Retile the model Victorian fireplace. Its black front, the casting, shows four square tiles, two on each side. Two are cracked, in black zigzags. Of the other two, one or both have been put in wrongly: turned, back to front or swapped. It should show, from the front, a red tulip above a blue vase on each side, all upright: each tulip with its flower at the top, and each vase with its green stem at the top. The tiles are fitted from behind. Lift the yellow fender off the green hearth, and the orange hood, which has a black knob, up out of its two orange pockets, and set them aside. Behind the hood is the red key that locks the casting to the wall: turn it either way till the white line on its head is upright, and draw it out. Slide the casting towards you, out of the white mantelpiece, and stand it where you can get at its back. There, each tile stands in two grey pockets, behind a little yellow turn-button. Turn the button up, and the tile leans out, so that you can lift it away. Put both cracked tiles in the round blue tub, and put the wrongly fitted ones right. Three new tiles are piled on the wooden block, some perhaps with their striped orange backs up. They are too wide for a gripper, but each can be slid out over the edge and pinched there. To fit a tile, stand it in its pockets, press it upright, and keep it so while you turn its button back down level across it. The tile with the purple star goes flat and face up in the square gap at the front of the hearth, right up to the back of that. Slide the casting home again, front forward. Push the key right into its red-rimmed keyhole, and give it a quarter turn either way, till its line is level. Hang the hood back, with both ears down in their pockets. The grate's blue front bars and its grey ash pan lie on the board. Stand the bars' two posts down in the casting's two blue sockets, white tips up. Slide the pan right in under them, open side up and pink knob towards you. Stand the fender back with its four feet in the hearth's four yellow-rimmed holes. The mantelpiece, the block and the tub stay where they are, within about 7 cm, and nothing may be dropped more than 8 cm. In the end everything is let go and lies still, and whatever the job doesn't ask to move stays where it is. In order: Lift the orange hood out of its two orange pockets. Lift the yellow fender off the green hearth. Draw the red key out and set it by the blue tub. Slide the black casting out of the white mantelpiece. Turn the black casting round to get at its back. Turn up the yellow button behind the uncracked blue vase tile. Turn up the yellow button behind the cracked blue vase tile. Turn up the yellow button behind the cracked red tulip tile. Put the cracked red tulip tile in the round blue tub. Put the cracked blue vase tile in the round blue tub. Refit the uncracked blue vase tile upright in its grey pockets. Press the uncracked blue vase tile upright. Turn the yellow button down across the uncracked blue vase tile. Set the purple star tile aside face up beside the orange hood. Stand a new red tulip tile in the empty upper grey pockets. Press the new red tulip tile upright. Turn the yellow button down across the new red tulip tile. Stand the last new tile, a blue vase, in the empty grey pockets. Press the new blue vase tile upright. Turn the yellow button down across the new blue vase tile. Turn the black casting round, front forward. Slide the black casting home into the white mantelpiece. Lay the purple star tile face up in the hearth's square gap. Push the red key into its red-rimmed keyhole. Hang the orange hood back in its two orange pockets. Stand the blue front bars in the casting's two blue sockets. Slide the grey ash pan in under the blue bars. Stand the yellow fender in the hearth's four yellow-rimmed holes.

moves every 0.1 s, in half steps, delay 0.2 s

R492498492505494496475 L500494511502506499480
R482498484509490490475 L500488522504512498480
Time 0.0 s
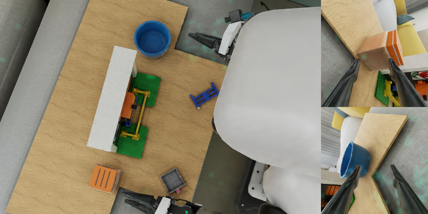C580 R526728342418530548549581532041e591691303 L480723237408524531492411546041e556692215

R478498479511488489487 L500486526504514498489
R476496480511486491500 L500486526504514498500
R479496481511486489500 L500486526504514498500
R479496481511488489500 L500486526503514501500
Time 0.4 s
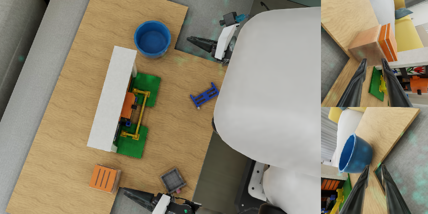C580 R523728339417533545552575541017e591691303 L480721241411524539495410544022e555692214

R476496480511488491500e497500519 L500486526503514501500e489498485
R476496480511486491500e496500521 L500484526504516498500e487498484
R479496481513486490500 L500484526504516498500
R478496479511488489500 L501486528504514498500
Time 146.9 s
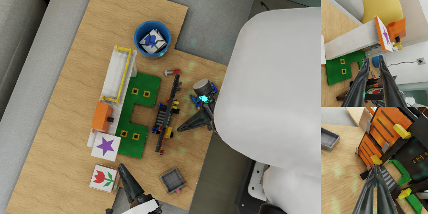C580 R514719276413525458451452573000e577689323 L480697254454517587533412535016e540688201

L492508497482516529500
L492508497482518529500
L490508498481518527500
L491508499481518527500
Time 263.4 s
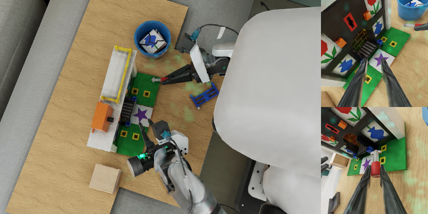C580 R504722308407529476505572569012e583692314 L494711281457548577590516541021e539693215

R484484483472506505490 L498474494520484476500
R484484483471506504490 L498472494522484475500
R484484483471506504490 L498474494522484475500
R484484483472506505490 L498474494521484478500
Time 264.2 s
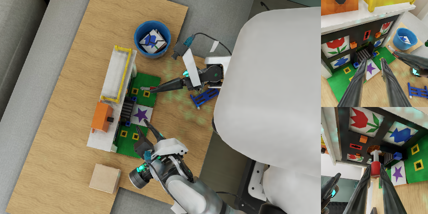C580 R497715301404511476503595532012e578693306 L492700279454539580575469558021e545694218

R485488480470506506490 L493474494522484475500
R487488479469506504490e488500498 L493476494522482475500
R487488479469508504490e487500501 L491476495522482475500e496500500
R487490479472506505490 L491478495522484475500e491500495
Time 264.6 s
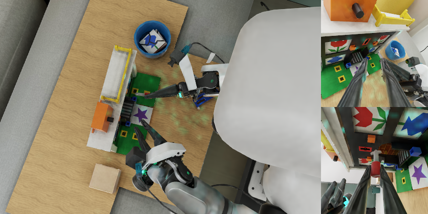C580 R495713297402503478500599513012e576694302 L491695277451535580562450560021e547694220

R487488479472506505490 L492480497519486479500
R493492488482504503490 L493488499513490486500
R492494491484502503490e491500508 L491490499512492488500
R491494489479504502490e487500510 L488490498515490483500e488500497
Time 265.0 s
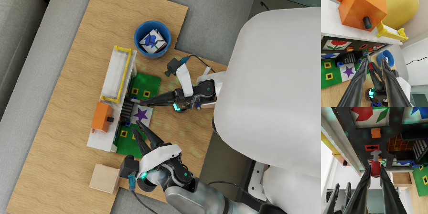C580 R492710292401495484496599490012e573694300 L489691276447532579543430557021e547694221

R492492486482504503490 L489490500515490483500e485500491
R490494491486502502490 L489494500512490486500
R486496497490502502490 L488496503512490486500
R487496499493502503490 L486498502512490486500
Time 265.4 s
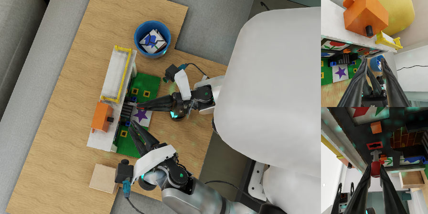C580 R490709290401491488494597476012e571693301 L487688276445530578530420552021e545694222

R488498498494500500490e485498517 L489498500511494489500
R494500500e490498522 L489498500509494492500e489500494
R500500500 L490500502508494492500e486500493
L493502503503496492500
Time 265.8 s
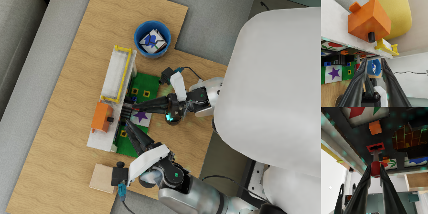C580 R488708289401489489493595471012e568693301 L484688276443528577520414546021e545694225

L493502503505496491500
L492500501506496493500
Re495498515 L492500501507496495500
Re494498518 L494500500505496496500
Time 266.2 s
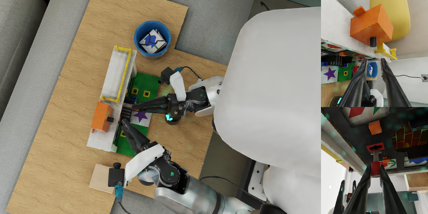C580 R487708289401489489493596471012e567693302 L483688276442528577514411544021e543694224

L494500500503496497500e490500491
L494500500504496494500e489500489
L496502502502498495500
L494502502503498497500
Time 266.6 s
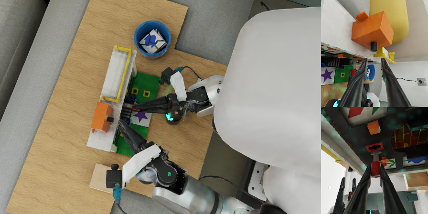C580 R488709289401490489493596471012e567693304 L481688276441527576509409540021e542694225

L494502502505496496500
L494500502505496496500
L494500502504498494500
Re495498513 L494500500504496494500
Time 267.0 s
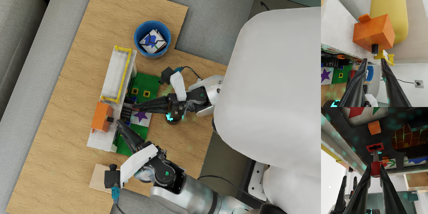C580 R488709289401490489493596471012e567693305 L480688276440527575506408538021e541694225

Re493498514 L494500500505496496500e491500495
L494500500505498496500e490500491
hold
hold
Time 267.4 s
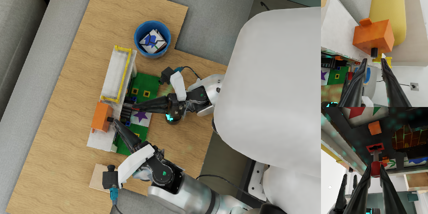C580 R488708290401489489493596471012e566693306 L479688276439527575502406535021e541694225

hold
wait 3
R498500501 L498502505
R498500501501502502490 L495504509
R498500501 L495502509
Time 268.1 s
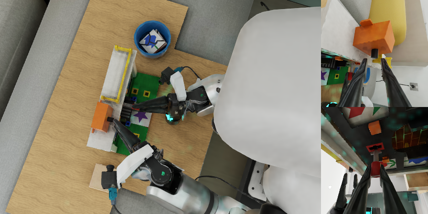C580 R488708290401489489493596471012e566693306 L478688276440527575501406535021e540694225

R497502499 L495500509
L496500506
R497500499 L498500505
R496500500 L498500505e490498491
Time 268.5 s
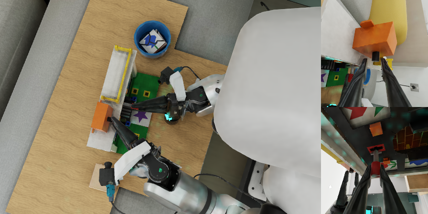C580 R487708290401488490492596472012e566693306 L477689278440528575500406535021e539693226

R494502500 L496500506e487498490
R494502502 L495502504
R496500502 L497502503
R496502500 L498502505
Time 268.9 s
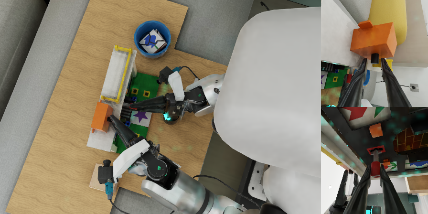C580 R486708290401489490492596472012e565692306 L476689279440527575501406535021e537693225

R496502500 L496500506
R497500499 L497498503
R498502496
R497502499
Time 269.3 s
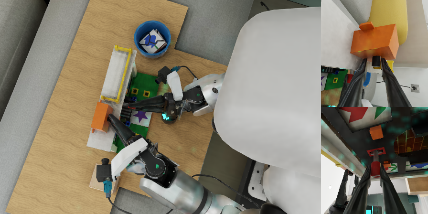C580 R485708290401488490492596472012e564692306 L476690280440528575501406535021e536693226

R499500503
R500500504 Le493498490
R499502503 Le493498488
R497502499
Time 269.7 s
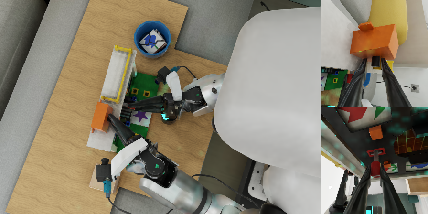C580 R485708290401488490492596472012e564692306 L476689280440527575501406534021e536693225

Re492498508
Re494498507
hold
hold
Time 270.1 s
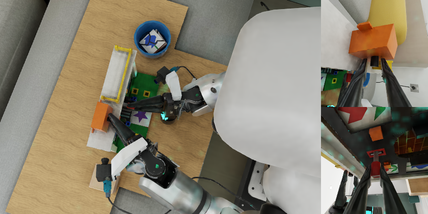C580 R485708290401488490492595471012e563692306 L476689280440527575501406534021e535693224

hold
R498502501
R494502502
R492500501
R494500500
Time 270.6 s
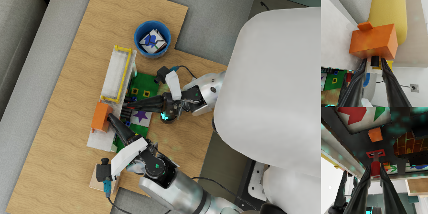C580 R485708290401489490492596472012e563692307 L476689280440527575501406535021e535693224

R496500500
R494500500
R494498502
R497498499
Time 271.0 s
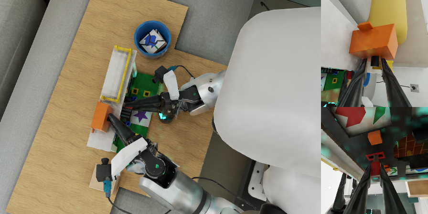C580 R483709291401489490492596472012e561691306 L476689280440527575501406535021e535693224

R498500496
R497500499
R499500503
R502500504
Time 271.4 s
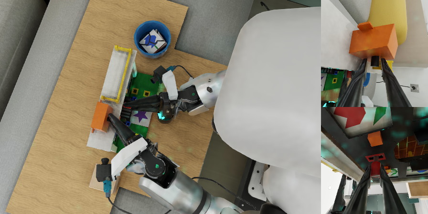C580 R483708291401489490492596472012e561691306 L476689280440527575501406535021e535693224

R499500503
R496500500
hold
hold
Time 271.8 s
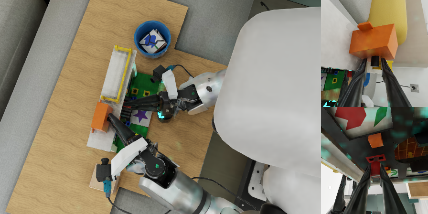C580 R482708291401489489492596472012e561691306 L476689280440527575501406535021e535693224

hold
hold
R497500499
R496500500
R494498502
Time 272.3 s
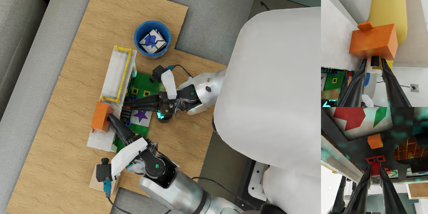C580 R482708291401489490492596472012e560691306 L476689280440527575501406535021e535693224

R494500502
R494500502
R496500500
R497500499504500500490
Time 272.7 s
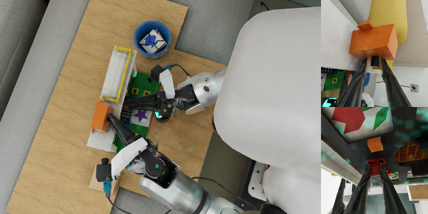C580 R481708291401489490492596472012e559691306 L476689280440527575501406535021e535693224

R500500500510500498490
R500500500524500494490
R500500500534500492490
R500500500535500491490
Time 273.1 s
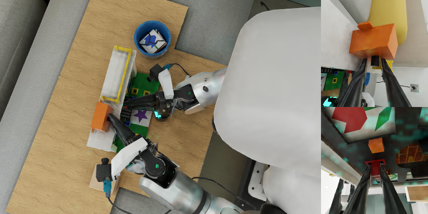C580 R481708291401490489493597478012e559690307 L476689280440527575501406535021e535693224

R500500500537500489490
R502500499537500489490
R502500499535500491490
R500500500535500491490
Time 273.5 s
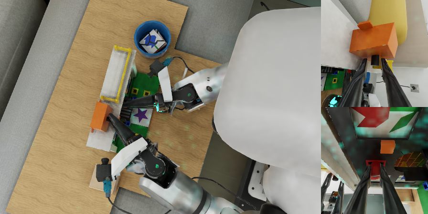C580 R480708291401501488500600504012e560690310 L476689280440527575501406535021e535693224

R500500500535500491490
R500500500535500491490
R500500500537498491490
R500500500537498491490
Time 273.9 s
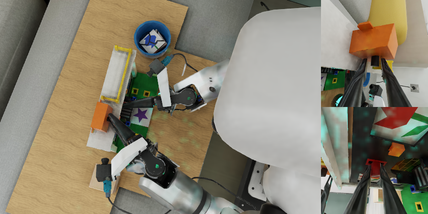C580 R481708291401511490507595530012e559690312 L476689280440527575501406535021e535693224

R501500502535500491490
R501500502535500491490
R500500500535500491490
R500500500535500491490
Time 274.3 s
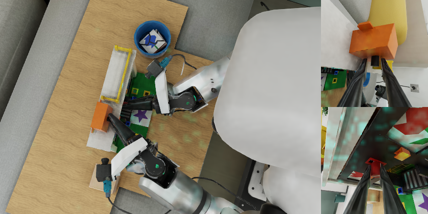C580 R481709291402519493512585552012e558689314 L476689280440527575501406535021e535693224

R500500500535500491490
R500500500537500491490
R500500500537500491490
R500500500535498490490
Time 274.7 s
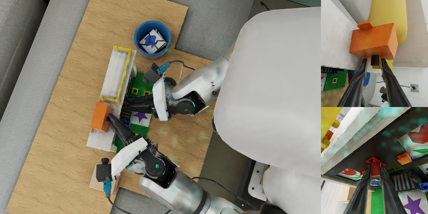C580 R480709291404527500518564575012e556688315 L476689280440527575501406535021e535693224

R500500500535498490490
R500500500535500491490
R500500500535500491490
R504504500521502493490
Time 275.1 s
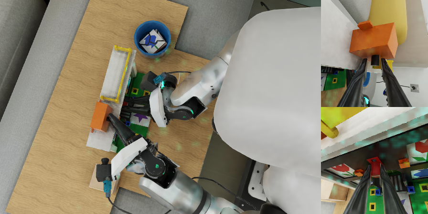C580 R480709291406533508521540589012e553686315 L476689280440527575501406535021e535693224

R503502501507502497490e512508482
hold
hold
hold
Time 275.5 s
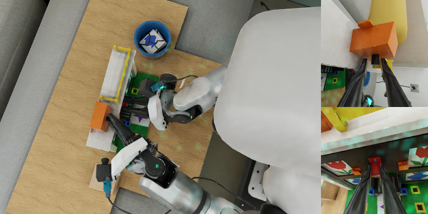C580 R480709291407535512523528593012e556689310 L476689280440527575501406535021e535693224

hold
R501500502500500500514 L500500500500500500478
R501500502500500500509 L500500500500500500478
R500500500500500500505 L500500500500500500490
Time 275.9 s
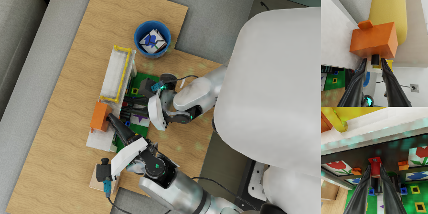C580 R480709291407535512523528593013e556689309 L476689280440527575501406535016e535693224

L500500500500500500490
L500500500500500500490
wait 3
R513496499 L504490500
R523492497 L507480501
R526494500 L515484500
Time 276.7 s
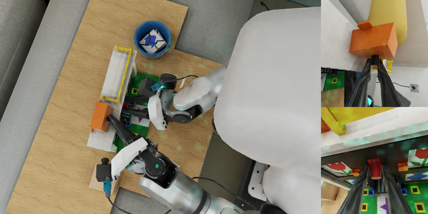C580 R481708291407535512523528593020e557689309 L476689280440527575501406535010e536693224

R528494504500500500500 L523490499499500503490
R526496511503496501500 L528496499
R524498516503494501500 L527494502
R523500518504492500500e535506507 L527496502499500503490
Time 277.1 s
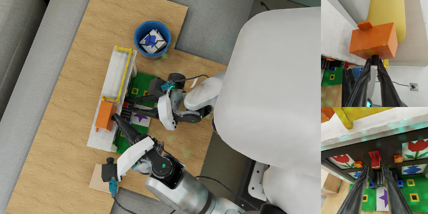C580 R486706291407534511521528594020e563691310 L479686280439527575502406535010e537693224

R522500517504492500500e537508500 L526496500
R523500518503494501500 L526498500
R521498519503492501500 L527500502
R521500519503492501500 L528504504501500502490
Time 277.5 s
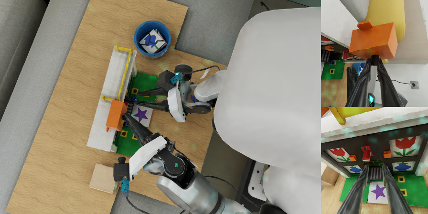C580 R491706295406533507516525595020e569692312 L485685280439527575503407536010e541694223

R521500519503492503500e533502501 L526508504
R521498519505494502500e534502499 L523512508501500502490
R523500518502494499500 L521514508502500504490
R522498517503492501500 L519518509
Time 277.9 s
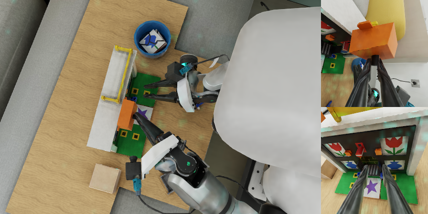C580 R495705299405531502509523597020e575692315 L490686280439526574504407536010e545694222

R521498519505492502500 L517522508
R521498519505492502500 L513524510501500502490
R521498519503494501500 L509524511
R522498517503494501500 L505524511
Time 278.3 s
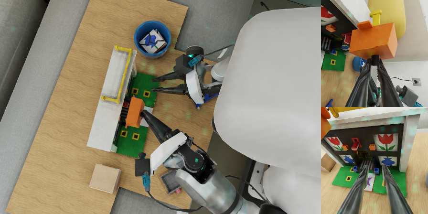C580 R499705302405530497503520598020e580691319 L494690282438524575506407535010e549694221

R523498518503492503500 L502524510501502502490
R521498519503492503500 L500526511e491500495
R521498519504492500500 L498526510e487500495
R521498519504492500500 L496524510
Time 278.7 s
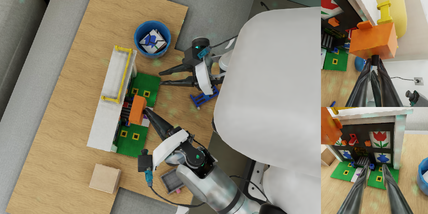C580 R503705306405529493498518598020e584688323 L494695284438523575507407535010e550694222

R521498519503492503500 L498524510503500501490
R522498517503492503500 L496522510
R522498517504492500500 L494524511
R521498519503492501500 L494524511e480500500
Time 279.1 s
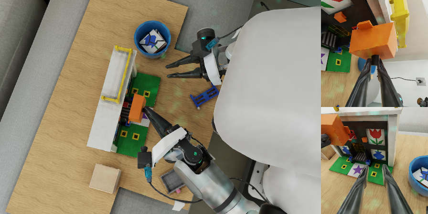C580 R508704310405528487491514599020e589685328 L494701286438523575507406534010e548694222

R521498519503494503500e521484508 L496522510503500501490e477500497
R521498519504494500500e521484508 L489516509
R520498517504492500500 L480512509
R520498517503492503500 L475506508
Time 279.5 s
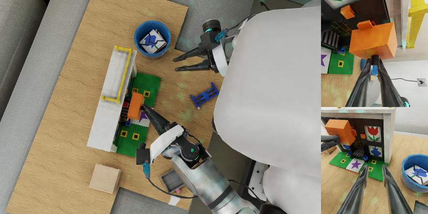C580 R513704314405527483485511598020e593681331 L492706288438522575508406533010e545694223

R523498518503492503500 L473502507
R524500520504494500500 L484498504
R521500519504494500500 L496498502
R518500516503494501500 Le487498490
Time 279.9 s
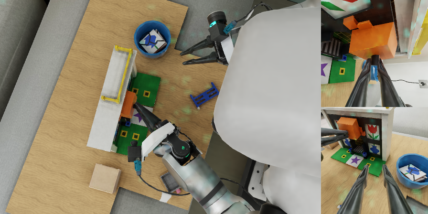C580 R516703317406526478479508597020e596677333 L488707290438522575508406534010e542694225

R517500515503494501500 Le485498489
R517500515502494499500
R514500513502496499500
R512500512503496501500
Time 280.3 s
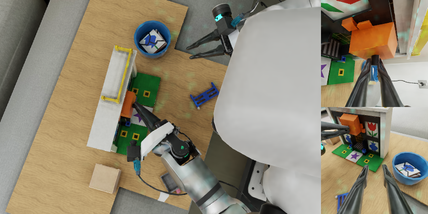C580 R521703320407525473474506596020e598673336 L488707290438521576508406533010e539694224

R511500511
R511500511502498499500
R510500509502496499500
R508500508
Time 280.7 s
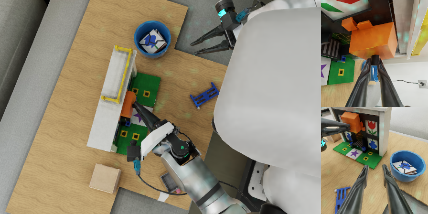C580 R523702323408525471471504596020e599670338 L488707290438521576508406533010e539694224

R508500508503498501500
R508500508 Le489498494
R507502506 Le488498492
R507502506500498500500
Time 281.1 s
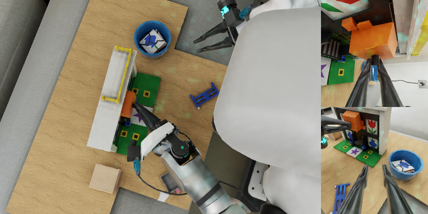C580 R525702324408525469469503595020e600668339 L488707290438521576508406533010e539694224

R504500505
R502500506
R504500505502498499500
R504500505
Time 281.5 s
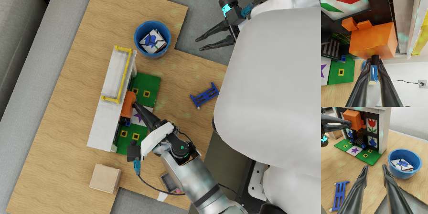C580 R526702325409525468468502595020e600667339 L488707290438521576508406533010e538693223

R504500505
R506500504501498502500
R506500504
R504500505
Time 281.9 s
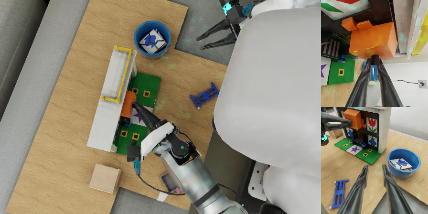C580 R527702326409525467467502594020e600666340 L488707290438521576508406533010e538693223

R504500505
R505500507502498499500
R505500507
R503500503
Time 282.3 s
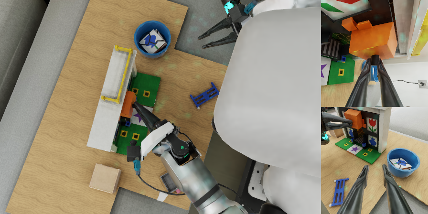C580 R528702326409525466466501594020e600665340 L488707290438521576508406533010e538693223

hold
hold
hold
L496500502502502504491
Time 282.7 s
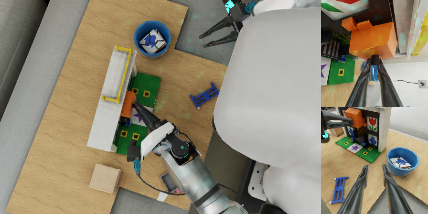C580 R528702327410526466465501594020e600664340 L488707290438521576508406533010e538693223

L494502500503502507491
L496504500500502506491
L498504501
L500506500
L500508500
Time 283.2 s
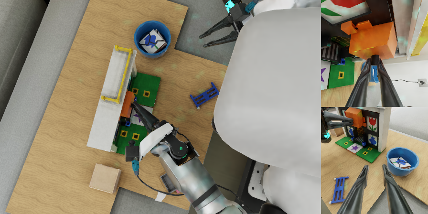C580 R528702327409526466465501594020e600664340 L487707290438518576511406532010e537693223

L500508500
L500506500
L500504500
L501506502
